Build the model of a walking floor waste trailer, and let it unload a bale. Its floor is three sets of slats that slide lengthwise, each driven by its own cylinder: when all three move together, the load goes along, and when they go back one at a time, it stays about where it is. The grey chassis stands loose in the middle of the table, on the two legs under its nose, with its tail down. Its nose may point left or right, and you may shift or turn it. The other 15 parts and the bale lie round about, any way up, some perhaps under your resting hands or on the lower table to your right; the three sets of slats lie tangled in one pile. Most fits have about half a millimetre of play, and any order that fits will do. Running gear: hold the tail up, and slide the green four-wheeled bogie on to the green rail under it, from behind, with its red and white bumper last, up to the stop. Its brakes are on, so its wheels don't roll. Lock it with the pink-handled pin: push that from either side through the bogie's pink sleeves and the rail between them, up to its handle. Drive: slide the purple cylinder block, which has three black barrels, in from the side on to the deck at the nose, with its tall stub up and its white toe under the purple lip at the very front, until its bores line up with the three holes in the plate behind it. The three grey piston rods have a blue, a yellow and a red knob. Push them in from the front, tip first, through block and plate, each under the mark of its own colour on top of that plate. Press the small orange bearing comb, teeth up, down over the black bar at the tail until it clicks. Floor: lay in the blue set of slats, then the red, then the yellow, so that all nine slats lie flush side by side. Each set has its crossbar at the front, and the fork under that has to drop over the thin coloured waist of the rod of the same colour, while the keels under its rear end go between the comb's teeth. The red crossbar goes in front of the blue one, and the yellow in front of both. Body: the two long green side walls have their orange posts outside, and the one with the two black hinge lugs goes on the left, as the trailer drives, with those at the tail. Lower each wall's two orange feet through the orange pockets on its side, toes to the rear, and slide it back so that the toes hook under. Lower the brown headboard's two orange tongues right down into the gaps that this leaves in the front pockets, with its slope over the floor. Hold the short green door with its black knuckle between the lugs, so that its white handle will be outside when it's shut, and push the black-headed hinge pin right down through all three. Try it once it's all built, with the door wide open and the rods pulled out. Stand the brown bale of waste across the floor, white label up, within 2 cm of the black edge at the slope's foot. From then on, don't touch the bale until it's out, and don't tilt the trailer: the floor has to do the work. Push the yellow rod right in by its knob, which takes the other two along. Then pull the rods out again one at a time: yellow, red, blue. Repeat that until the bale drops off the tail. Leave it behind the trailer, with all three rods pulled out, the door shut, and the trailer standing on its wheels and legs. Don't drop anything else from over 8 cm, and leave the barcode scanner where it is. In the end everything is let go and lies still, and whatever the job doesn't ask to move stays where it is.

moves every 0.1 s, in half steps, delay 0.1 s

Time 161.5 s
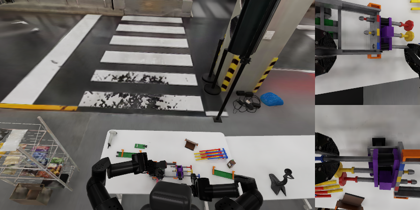C546 R582836371502571571502429571011e632731311 L521829367551586499497500400012e426733330

R460500501
R462500503
R468498502
R476498503
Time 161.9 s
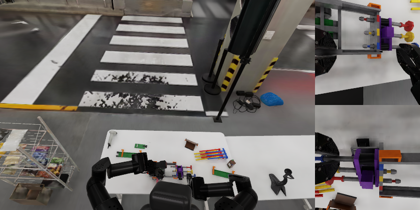C546 R574836371502571571502429571011e628735314 L521829367551586499497500400012e426733330

R486500504
R488500504
R488498504
R486498502
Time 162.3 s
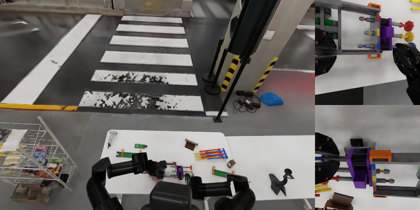C546 R571836371502571571502429571011e626737315 L521829367551586499497500400012e426733330

R486498504
R484498504
R486498504
R494498503
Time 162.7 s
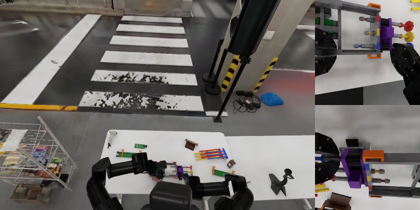C546 R568836371502571570502429571011e624738315 L521829367551586499497500400012e426733330

hold
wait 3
R498498502500498500523
R498498502500498500523
R500500502500500500520
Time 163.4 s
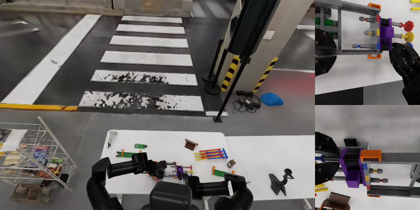C546 R567835371501570571502429570019e624738316 L521829367551586499497500400012e426733330

R505504495498500500509
R504482473
R503460451
R501452447499512508486
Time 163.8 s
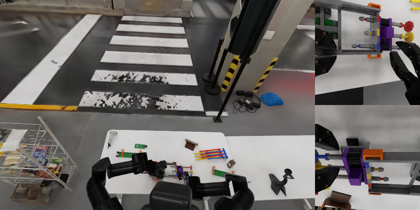C546 R568832369502571571502429571033e625738314 L521829367551586499497500400012e426733330

R506456453498522514486
R513468464496530519488
R516476472497532523495
R519478475499534522500e525492464
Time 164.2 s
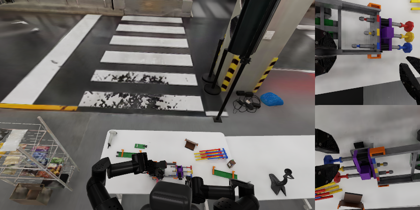C546 R570825360506572569520431570020e630739306 L521829367551586499497500400012e426733330

R521480475499534522500e524488470
R518482481497534523500
R520484485497534521500
R519486493499532520500
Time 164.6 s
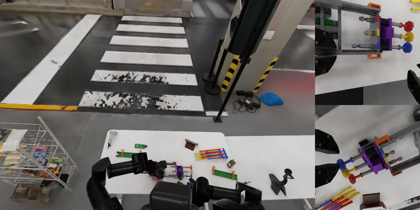C546 R574821355511575566547438563019e635737300 L521829367551586499497500400012e426733330

R520490497499532522500
R521494505497534523500
R522498511497534521500
R523500521499534520500
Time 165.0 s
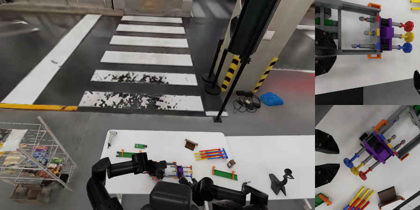C546 R577819355513578561570449550019e638734295 L521829367551586499497500400012e426733330

R523502521499534520500
R523504523499534520500
R523504523497534521500
R525504521497534521500
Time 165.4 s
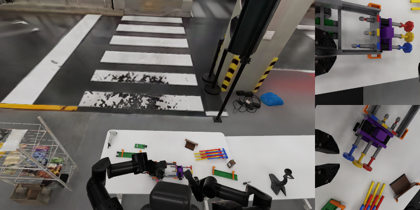C546 R581820359516581556587461532019e640732293 L521829367551586499497500400012e426733330

R525502523499534520500e506500483
R523504521499534520500e504502483
R521504523497534521500
R523504523497534521500
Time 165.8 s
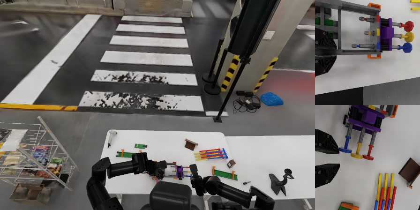C546 R585820363516585551597476510019e641732291 L521829367551586499497500400012e426733330

R526502525499534520500
R523504521499534520500
R523504521499534520500
R523504523499534520500
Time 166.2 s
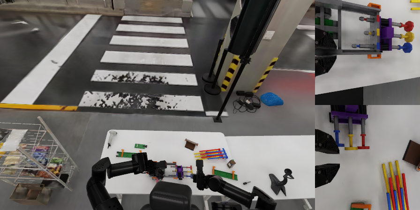C546 R589821367514588546599491486019e641731290 L521829367551586499497500400012e426733330

R523502523499534520500
R523502523499532520500
R523502523497532521500
R525502523497534521500
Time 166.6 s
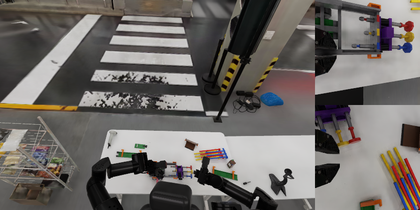C546 R592822371511591541593505463019e642731289 L521829367551586499497500400012e426733330

R524502525499534520500
R522506525499534520500
R520506528499534522500
R519508534499534522500
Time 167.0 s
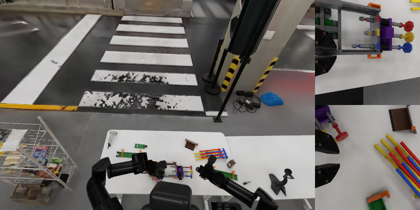C546 R597823375506593537579518442019e641732289 L521829367551586499497500400012e426733330

R522510539499534520500e484528502
R519514550499534520500e477536507
R522518556499536520500
R523520564499534522500
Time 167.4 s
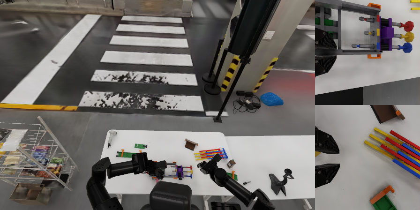C546 R600825383500594534560527425019e638737290 L521829367551586499497500400012e426733330

R524520569499534522500
R518512546500522512500
R512510543499518510500
R510514545500520512500
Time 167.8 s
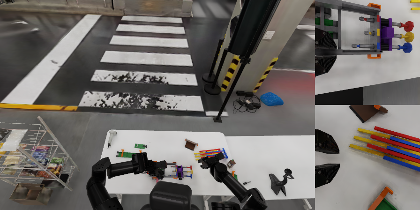C546 R604829393495594533540532414019e633742295 L521829367551586499497500400012e426733330

R513512549500522512500
R510506529501514508500
R509504525501510506500
R507506525501510506500
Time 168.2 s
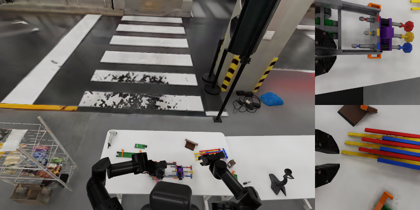C546 R605831400493594533528534410019e629745299 L521829367551586499497500400012e426733330

R505506525501510506500
R505504522501510506500
R504504518501508506500
R504502518501506504500
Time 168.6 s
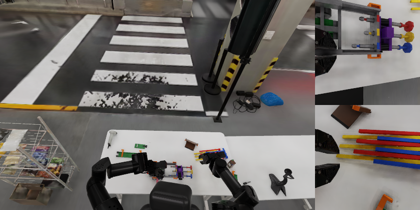C546 R606833404491594534521535409019e626747302 L521829367551586499497500400012e426733330

R504504518501506504500
R502502518501508506500
R502502512501506504500
R501498510
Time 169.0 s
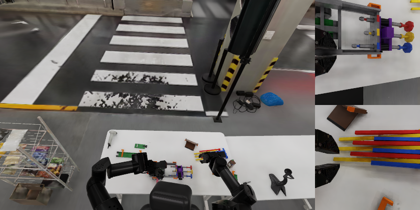C546 R607834406489594534516535408019e625747304 L521829367551586499497500400012e426733330

R501498506
R501498504
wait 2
R495518507498500500500
R489534508498502500500
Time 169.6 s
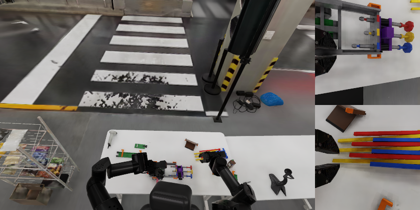C546 R607834408489593534515535408019e624747305 L521829367551586499497500400012e426733330

R489538506
R494532503
R499524506
R499520504
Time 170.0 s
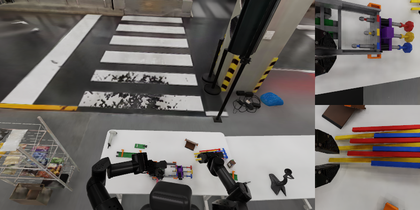C546 R606841409489594533514535407019e620749308 L521829367551586499497500400012e426733330

R498512502
R498510502
R499512504
R499514504
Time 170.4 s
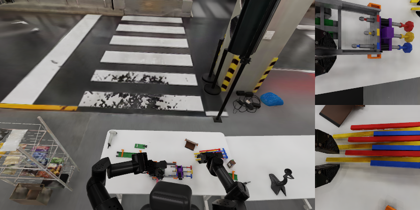C546 R605843410489594533514535407019e618750309 L521829367551586499497500400012e426733330

R499516504
R498512502
R500506500
hold
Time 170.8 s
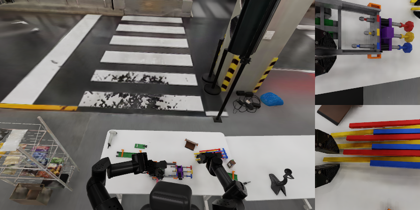C546 R605846410489594533514535407019e616750311 L521829367551586499497500400012e426733330

hold
hold
R498500500498500498481
R498500500498500498481
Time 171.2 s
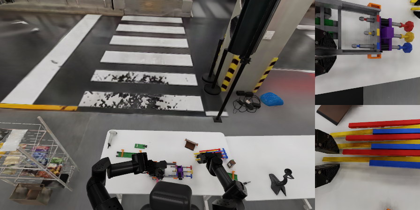C546 R605846410490594533514534407016e616750311 L521829367551586499497500400012e426733330

R498500500500500500488
R500500500500500500491
R500500500500500500491
R500500500500500500491
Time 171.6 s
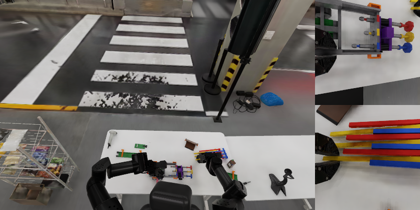C546 R605846411490594533514534407010e615750311 L521829367551586499497500400012e426733330

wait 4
R482500502500504500491
R462498505
R446498507500506502491
R445498508500506502491
R448500507500506500491
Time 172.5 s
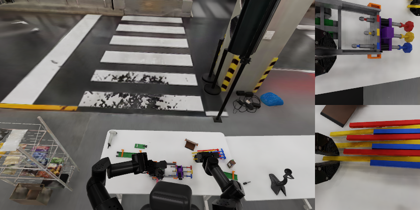C546 R599845412492594533510534406011e613752312 L521829367551586499497500400012e426733330

R448500507500506500491
R446498505500506500491
R444498506500506502491
R442500506500508502491
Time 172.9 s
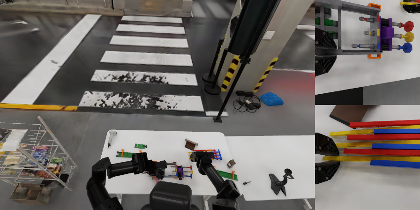C546 R590845413494594533505534406011e608755313 L521829367551586499497500400012e426733330

R440500504500510500491
R436500503500510500491
R434498503500510502491
R440498502500510502491e450518503
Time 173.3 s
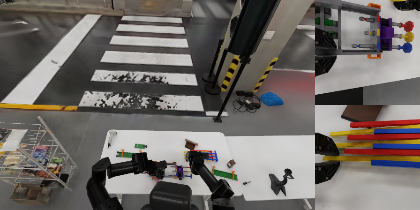C546 R579845414496594534498534406011e600757314 L521829367551586499497500400012e426733330

R448498503500510500491e452514504
R462500501500510502491
R474502502500512500491
R476502501500512500491
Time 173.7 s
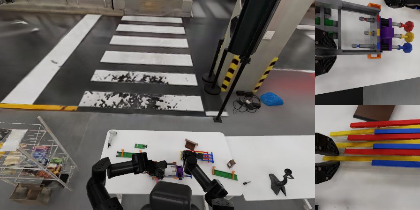C546 R570845414498594534491534406011e592760315 L521829367551586499497500400012e426733330

R476502501500510500491
R482502500500512500491
R486502500500514500491
R488502502498516500491
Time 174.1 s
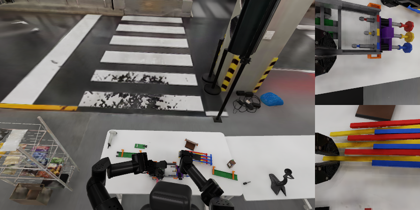C546 R566845415501594535483535408010e587760316 L521829367551586499497500400012e426733330

R492500501498516500491e482490517
R492500501500518500491e484490516
R494502501500516500491
R492502501500516500491
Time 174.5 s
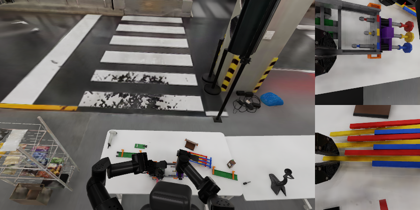C546 R564845415505594534473535410010e583759319 L521829367551586499497500400012e426733330

R492502501500516500491
R494502499498510500491
hold
hold
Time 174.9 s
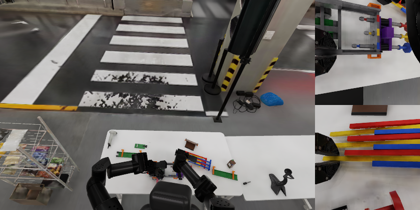C546 R563845416508594534466535413010e578758320 L521829367551586499497500400012e426733330

hold
hold
R500500498500500500514
R500500498500500500509
R500500498500500500507
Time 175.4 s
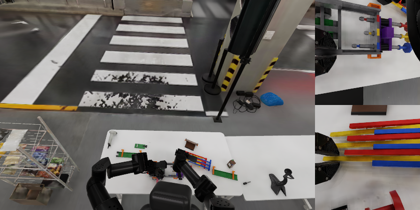C546 R563845415508594534465534413014e578758320 L521829367551586499497500400012e426733330

hold
R501472492
R500444484e548500496
R515420504500498502540e562486508
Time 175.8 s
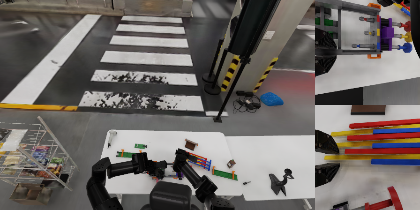C546 R563842413508594532464533413018e581758320 L521829367551586499497500400012e426733330

R529406522499496504540
R552400537499500506540
R560406538497500506540
R564428526497500508536
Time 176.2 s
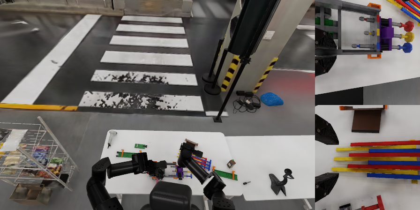C546 R570826416504596529464529411061e592753323 L521829367551586499497500400012e426733330

R567446515497500508525
R565462501495500507512
R566470497497500506500
R569478491495500509500
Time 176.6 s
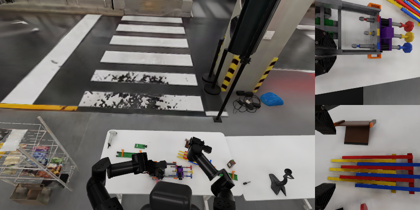C546 R583816418499597526463523410091e603748323 L521829367551586499497500400012e426733330

R572486482493500509500
R572488482495500509500
R572492480495500509500
R574494478493500509500
